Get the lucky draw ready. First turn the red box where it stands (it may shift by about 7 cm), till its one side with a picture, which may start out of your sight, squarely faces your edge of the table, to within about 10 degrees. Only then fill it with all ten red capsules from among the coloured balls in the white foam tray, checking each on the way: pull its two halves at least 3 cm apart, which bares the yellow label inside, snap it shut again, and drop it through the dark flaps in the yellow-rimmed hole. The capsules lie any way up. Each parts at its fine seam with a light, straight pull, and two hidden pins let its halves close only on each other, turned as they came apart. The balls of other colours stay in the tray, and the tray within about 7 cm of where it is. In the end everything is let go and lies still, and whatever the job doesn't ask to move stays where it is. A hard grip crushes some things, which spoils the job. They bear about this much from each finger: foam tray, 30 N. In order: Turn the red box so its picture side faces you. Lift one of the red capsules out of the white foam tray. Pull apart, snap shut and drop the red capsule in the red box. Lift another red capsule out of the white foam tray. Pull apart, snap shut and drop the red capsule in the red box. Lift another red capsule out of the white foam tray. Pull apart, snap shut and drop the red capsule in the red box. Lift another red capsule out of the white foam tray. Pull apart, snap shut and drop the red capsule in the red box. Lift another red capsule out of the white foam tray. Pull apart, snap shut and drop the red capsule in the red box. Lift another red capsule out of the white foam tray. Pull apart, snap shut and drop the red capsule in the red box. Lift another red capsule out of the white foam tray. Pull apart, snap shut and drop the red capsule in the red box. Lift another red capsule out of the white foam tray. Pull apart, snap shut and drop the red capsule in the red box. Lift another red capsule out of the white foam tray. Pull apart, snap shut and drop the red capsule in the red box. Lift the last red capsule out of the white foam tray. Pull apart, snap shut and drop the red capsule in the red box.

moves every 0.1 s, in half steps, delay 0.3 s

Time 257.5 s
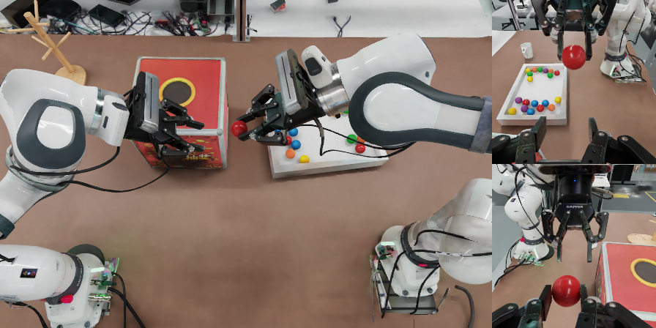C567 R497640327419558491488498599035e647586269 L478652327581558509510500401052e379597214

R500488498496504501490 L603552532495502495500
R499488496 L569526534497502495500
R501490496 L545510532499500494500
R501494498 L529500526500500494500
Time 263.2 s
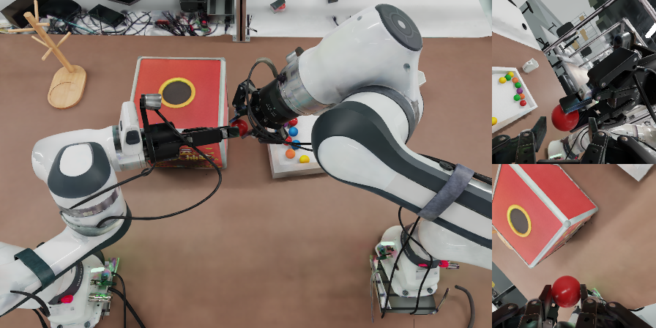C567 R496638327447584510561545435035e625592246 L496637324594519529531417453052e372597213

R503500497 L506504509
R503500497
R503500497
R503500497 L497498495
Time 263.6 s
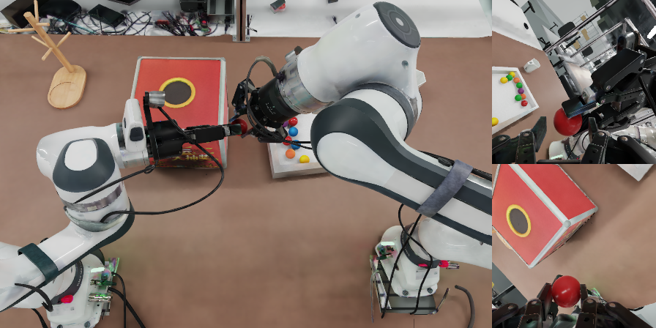C567 R496638327447584509561545435035e625592247 L497638327594519529531417454052e373595216

R503500497 L497496495
R503500497 L497498495
R503500497 L497498495
R503500497 L497496495
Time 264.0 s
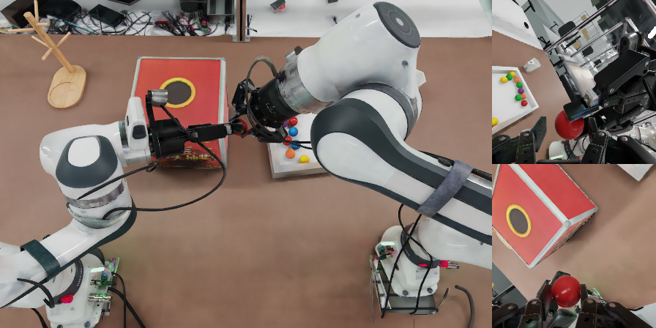C567 R496638327447584509561545435035e625592247 L497638327594520529531417454052e374594217

R503500497 L495496495
L495496495
L495496495
R504502501 L495496495
R504502501 L497498495
R504502501 L497500497
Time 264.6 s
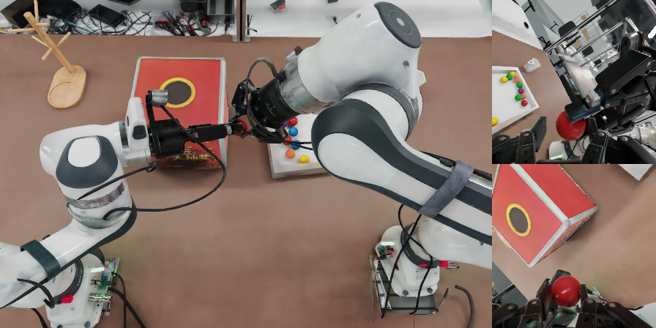C567 R496637327447584509561545435035e626592247 L497638327594520529531417454052e374595217

R504502501 L497502497
R504502501 L497504497
R502504500 L497506497
R502502500 L499504496
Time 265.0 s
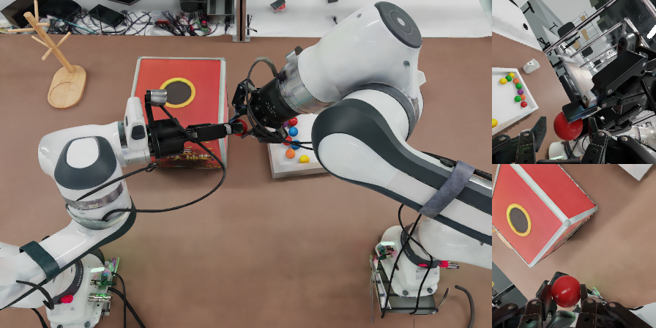C567 R496637327447584509561545435035e626592247 L497637327594519529531417453052e374595216

hold
hold
hold
hold
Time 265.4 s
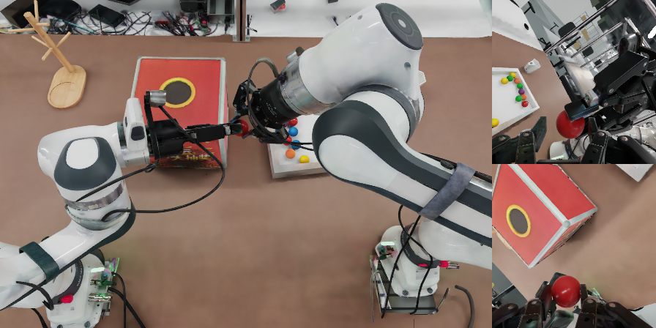C567 R497638327447584509561545435035e626592246 L497638327594519529532417453052e374595216

hold
hold
L502498500
hold
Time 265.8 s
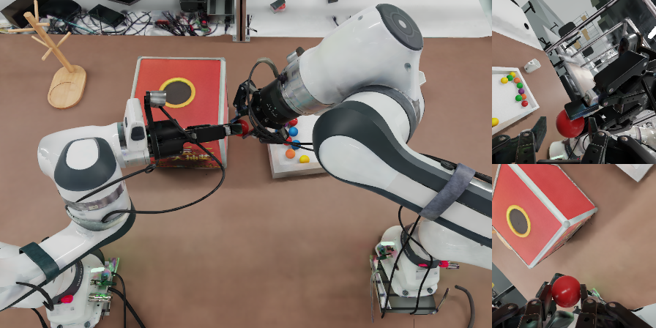C567 R497638327447584510561545435035e626592246 L497638327594520529532417454052e374595216

hold
hold
hold
hold
L502500501
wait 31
L500498500500500500460
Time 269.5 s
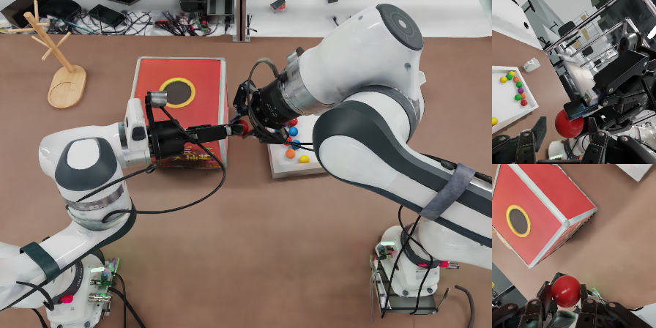C567 R497638327447584509561545435035e626592246 L497638326594519529531417454052e374595216

L500498500500500500460
L500498500500500500460
L499500502500500500465
L499500502500500500465
L499500502500500500465
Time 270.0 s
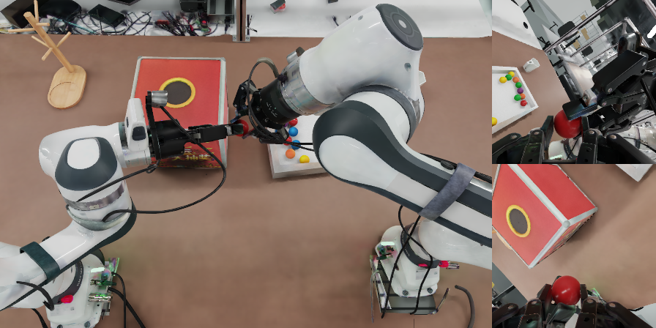C567 R497638327447584509561545435035e626592246 L498638326594519529531417454035e374595216

R498500500500500500518
R498500500500500500518
R498500500500500500518
R498500500500500500513
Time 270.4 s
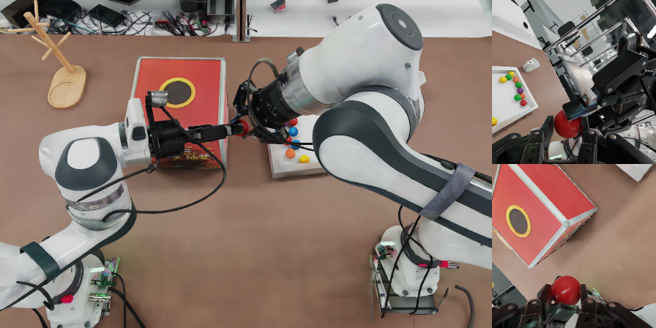C567 R497638327447584509561545435035e626592246 L498638326594519529531417454034e374595216

hold
hold
hold
hold
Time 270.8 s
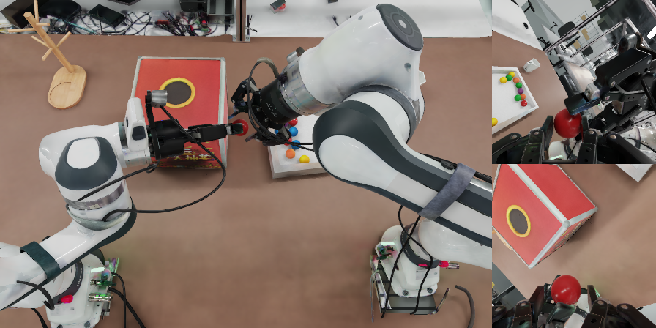C567 R497638327447584509561545435052e626592246 L497638327594519529531417454034e374595216

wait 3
R502492501499500504500
R508486500496500509500
R518474498492496518500
R532464498488494528500
R548470500484490543500
R560482501480488552500
R569504503478488561500
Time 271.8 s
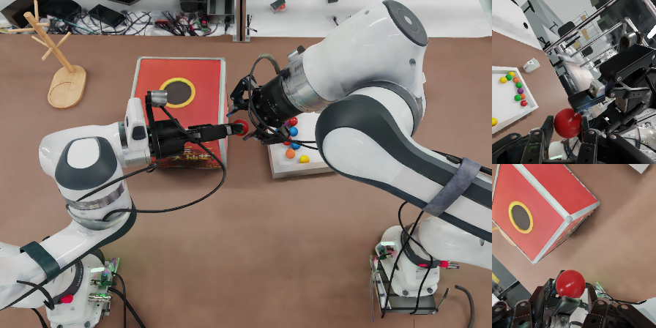C567 R496636327444582508558546433053e626592246 L497638327594519529531417454034e374595216

R573518502476488566500
R562530501474488569500
R553534497475488570500
R535536491473486571500
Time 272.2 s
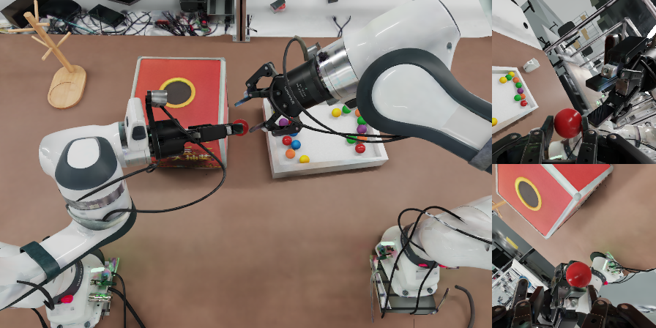C567 R500630329421561492548553430053e635591248 L497638327594519529531417454034e374595216

R517538485473484571500
R503538489472484569500
R492540494472484567500
R480536495477486555500
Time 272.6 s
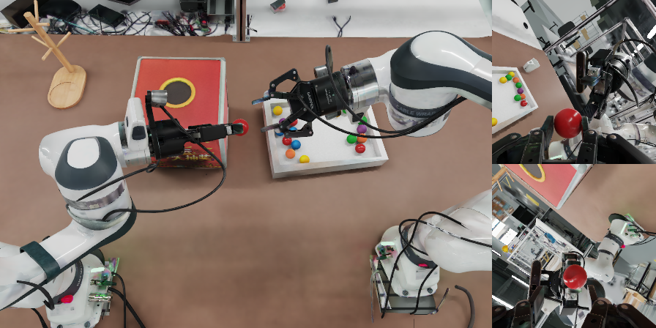C567 R506632330405525481530557424053e642589254 L497637327594519529531417454034e374595216

R472530495482490542500
R462518489490494525500
R456504482495496514500
R462492481500496506500
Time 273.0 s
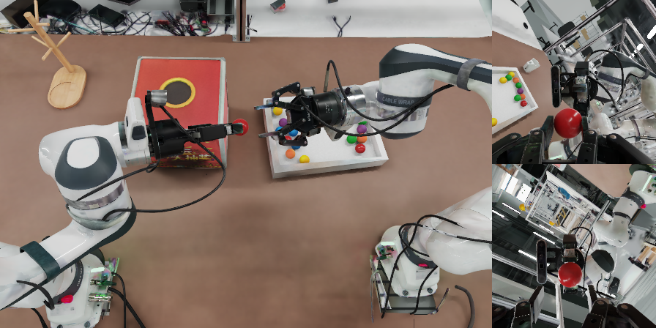C567 R505636329404489474517554417053e639586266 L497637327594519529531417454034e374595216

R470488481
R480494485
R486502487
R489508490
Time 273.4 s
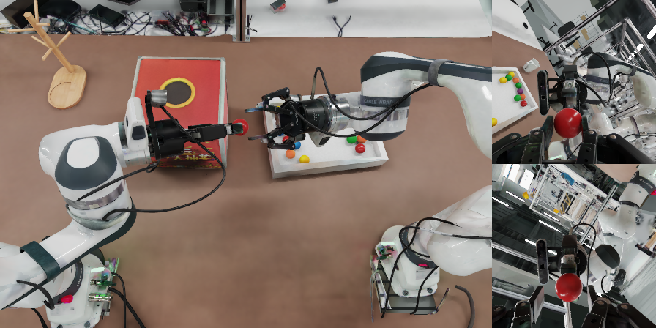C567 R501638329406481473514551415053e634585274 L497637327594519529531417454034e374595216

R491510490
R491510490
R491510490
R492510492
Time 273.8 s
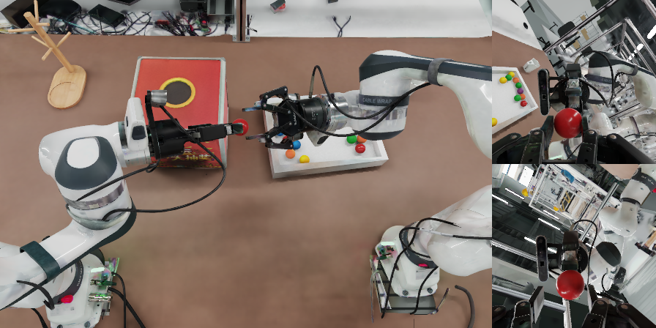C567 R499636328406480472514552416053e633585274 L497637327594519529531417454034e374595216

R495508495
R498506499
hold
hold
hold
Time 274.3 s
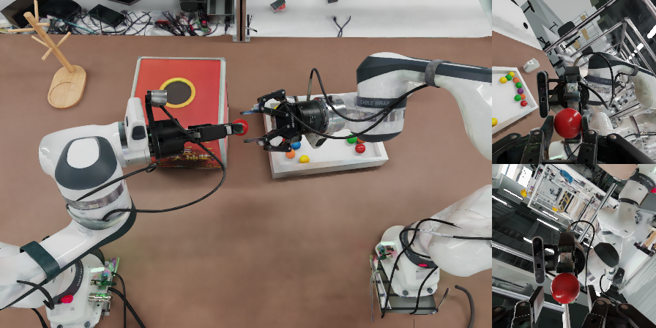C567 R498637327406481471515552416053e633585275 L497637327594519529531417454034e374595216

hold
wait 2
R500498502500500500460
R500498502500500500460
R502498501500500500460
